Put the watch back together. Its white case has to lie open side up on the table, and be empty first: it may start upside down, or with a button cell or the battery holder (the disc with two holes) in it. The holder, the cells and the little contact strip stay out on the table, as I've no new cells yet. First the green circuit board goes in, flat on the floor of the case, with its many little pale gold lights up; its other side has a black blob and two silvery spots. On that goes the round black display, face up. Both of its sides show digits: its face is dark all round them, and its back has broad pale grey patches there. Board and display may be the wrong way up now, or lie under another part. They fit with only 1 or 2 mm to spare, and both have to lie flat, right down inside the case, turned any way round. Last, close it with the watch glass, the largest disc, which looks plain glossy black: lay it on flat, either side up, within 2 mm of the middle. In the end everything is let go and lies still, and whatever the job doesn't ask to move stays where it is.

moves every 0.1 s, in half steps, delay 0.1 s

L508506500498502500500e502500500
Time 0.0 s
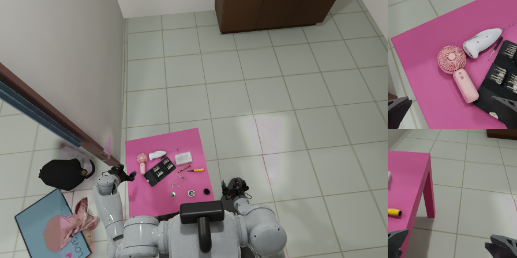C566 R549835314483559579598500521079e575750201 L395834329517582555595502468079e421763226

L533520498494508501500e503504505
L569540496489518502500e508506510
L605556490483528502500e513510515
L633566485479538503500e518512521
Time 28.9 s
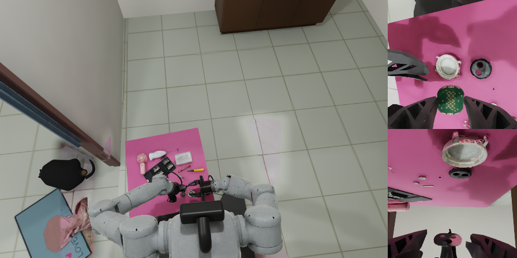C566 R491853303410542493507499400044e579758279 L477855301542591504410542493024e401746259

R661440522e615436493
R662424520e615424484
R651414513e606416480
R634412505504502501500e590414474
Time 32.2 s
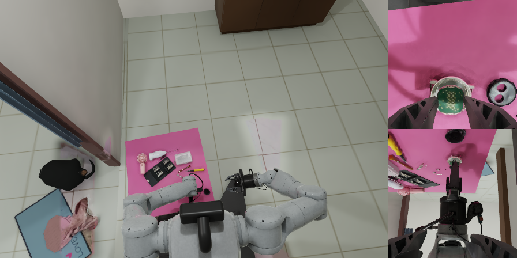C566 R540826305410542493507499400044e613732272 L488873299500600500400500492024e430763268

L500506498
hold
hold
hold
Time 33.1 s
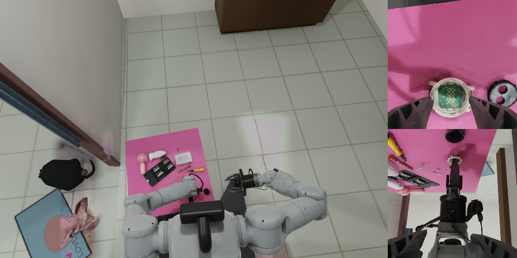C566 R540826305410542493507499400044e613732272 L488874299500600500400500492034e430763268

hold
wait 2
L502490500500500500508
L504480501500500500508
L506476501500500500515
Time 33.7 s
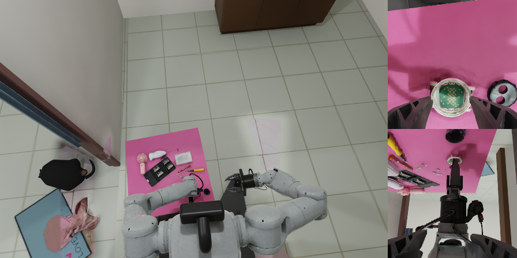C566 R540826305410542493507499400044e613732272 L489872298500600499400500493040e430763268

L505476505502500500511
L502484507502498500506
L501492506
L497498505
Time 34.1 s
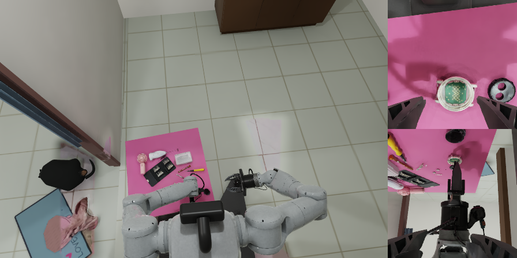C566 R540826305410542493507499400044e613732272 L490870298500600500400500493051e429763268

L497498505
L497498505
L497498505
L499498504
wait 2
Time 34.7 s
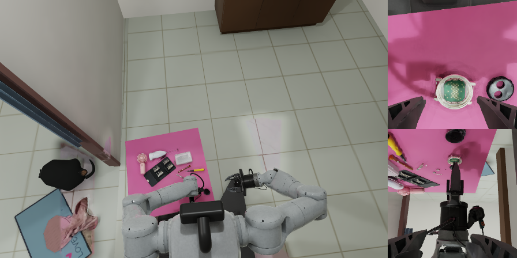C566 R540826305410542493507499400044e613732272 L489870299500600500400500492051e430763268

hold
L509500506500494498500e506502499
L529504517505478497500e525510498
L556508526507458496500e550518496
L575510520503444495500e570524490
L579510513499434496500e583524487
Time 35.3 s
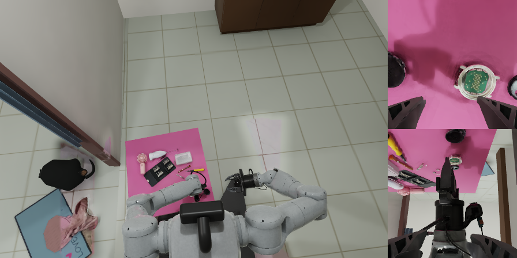C566 R540826305410542493507499400044e613732272 L498870304502600505406503466051e437765267

L574510499496430499500e586520484
L563510484492436500500e578514482
L552508473489448502500e564510482
L530506476491468502500e540504489
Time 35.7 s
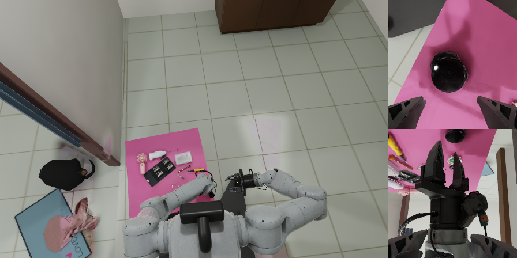C566 R540826305410542493507499400044e613732272 L511871304500600502431501428051e451768265

L514504485496488501500e516502494
L502504492
L501502494
L501502494
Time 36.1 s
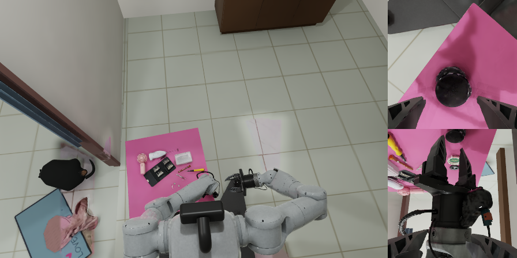C566 R540826305410542493507499400044e613732272 L513872302500600500435500424051e455768264

L501502496
L501502496
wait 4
L500504500
L500506500
L500510498
L500512498
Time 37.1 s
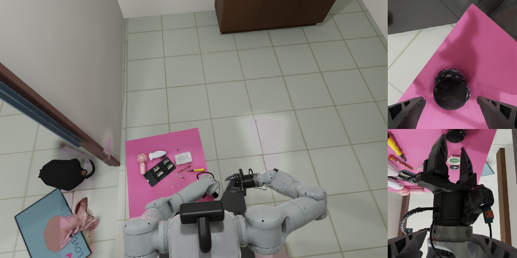C566 R540826305410542493507499400044e613732272 L513873302499600500435500424051e456768264

L500512498
L500510498
L500506498
L500508498
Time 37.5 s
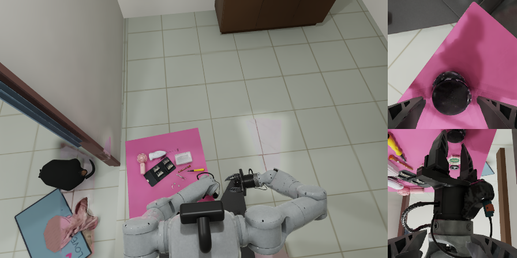C566 R540826305410542493507499400044e613732272 L513875302499600500435500424051e457768264

L500508498
L500506498
hold
hold
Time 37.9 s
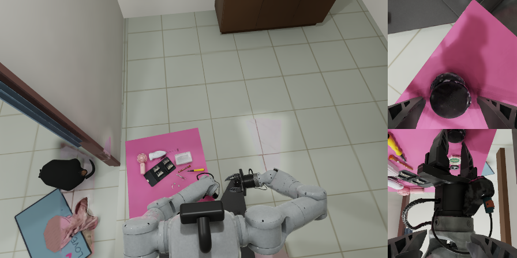C566 R540826305410542493507499400044e613732272 L513876302499600500435500424051e457768264

hold
hold
L500500500500500498481
L500500500500500498481
L498500500500500500489
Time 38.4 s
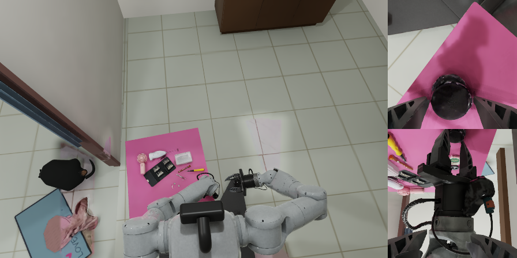C566 R540826305410542493507499400044e613732272 L513876301500600500435500424036e457768264

hold
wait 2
L498494501500500500507
L498488501
L484480515
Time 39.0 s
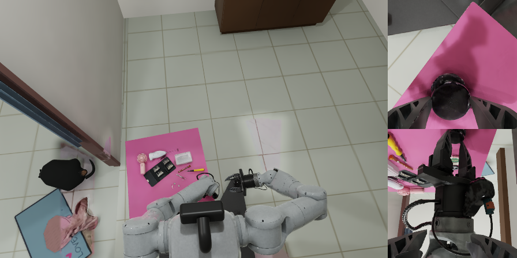C566 R540826305410542493507499400044e613732272 L513875301500600500435500424036e456768264

L471474526
L477482525
L482492524
L480500524
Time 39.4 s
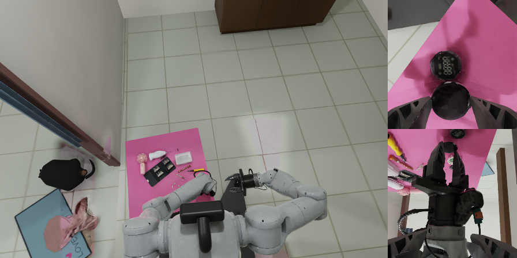C566 R540826305410542493507499400044e613732272 L508872304500600500435500424036e452768265

L473502528
L478502524
L484508515
L489510512
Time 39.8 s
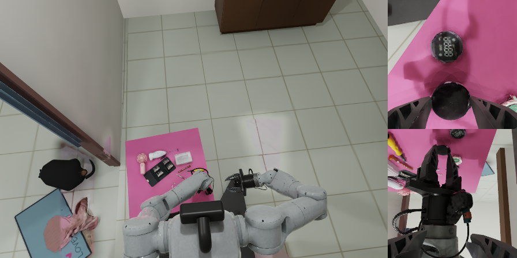C566 R540826305410542493507499400044e613732272 L505873308500600500435500424036e450768266

L492510508
L498508508
L498508508
L499504506
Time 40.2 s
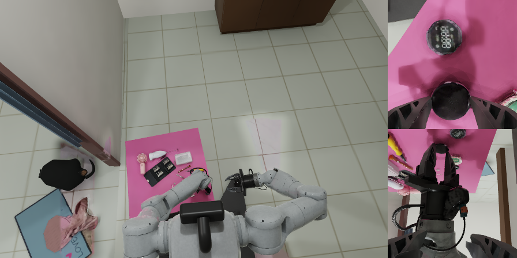C566 R540826305410542493507499400044e613732272 L503875309500600500435500424036e451768266

L499504506
L501506506
L501504506
L501500506
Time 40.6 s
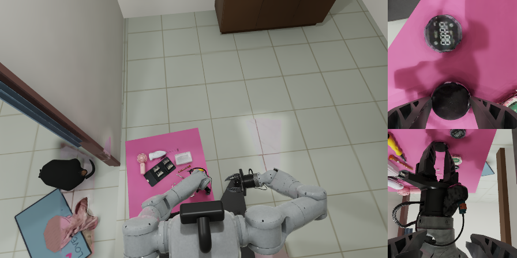C566 R540826305410542493507499400044e613732272 L502877309500600500435499424036e451767267

L503498505
L503498505
L503498505
hold
hold
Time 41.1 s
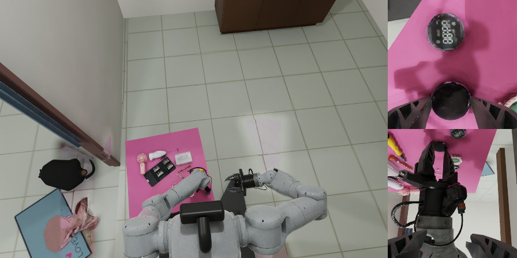C566 R540826305410542493507499400044e613732272 L502876310500600500435500424036e452767267

hold
hold
L500500500500500500514
L500500500500500500513
L500500500500500500508
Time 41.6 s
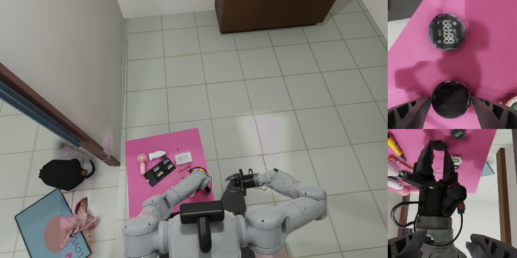C566 R540826305410542493507499400044e613732272 L502876310500600500435500424048e452767267

hold
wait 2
L500492498
L502484499
L518472484
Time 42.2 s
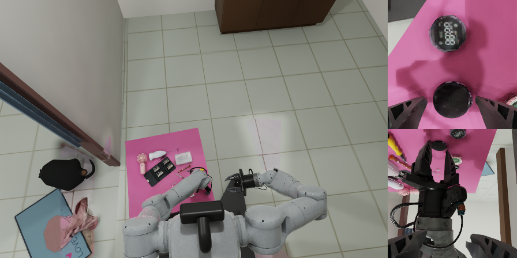C566 R540826305410542493507499400044e613732272 L503875310500600500435500424048e451768267

L534464469
L544480461
L535498467
L525504473
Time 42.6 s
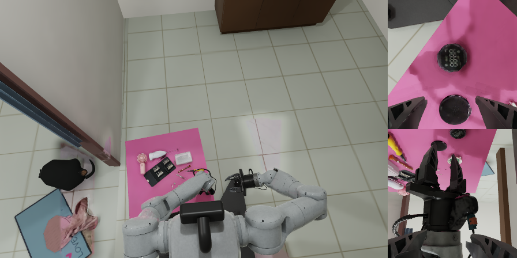C566 R540826305410542493507499400044e613732272 L510870305500600500435500424048e452768265

L518504478
L515504481
L512506484
L507504487
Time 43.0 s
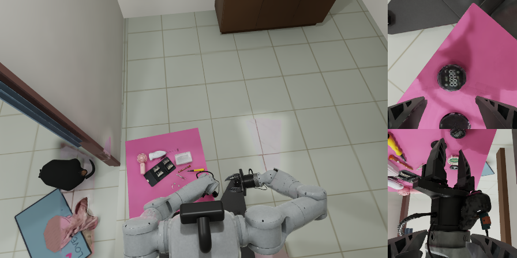C566 R540826305410542493507499400044e613732272 L513871302500600500435500424048e454769264

L505506489
L505508489
L507508489
L505508489
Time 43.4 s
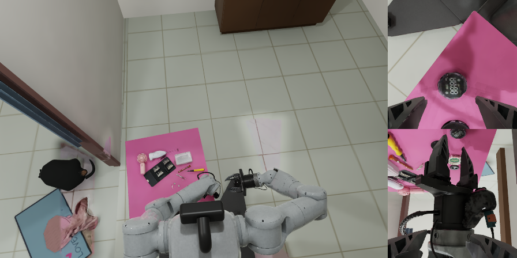C566 R540826305410542493507499400044e613732272 L514871301500600500435500424048e455769264

L504508491
L502506492
L499504494
L499502496
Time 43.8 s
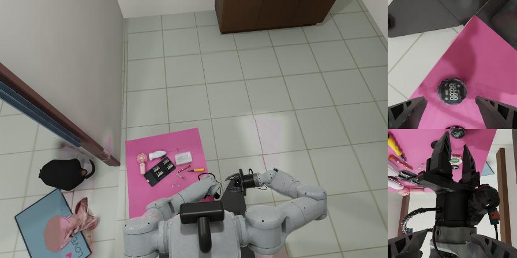C566 R540826305410542493507499400044e613732272 L515872301500600500435500424048e456769263

L499502496
hold
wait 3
L500504500500500500496
L500508500
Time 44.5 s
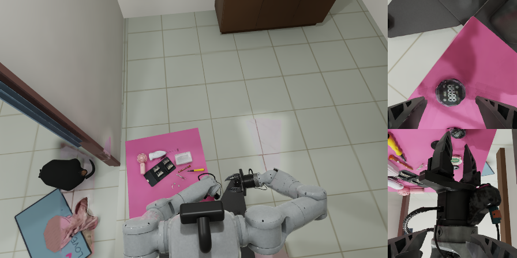C566 R540826305410542493507499400044e613732272 L515873300500600500435500424047e457769263

L500510498
L500510498
L500512498
L500512498
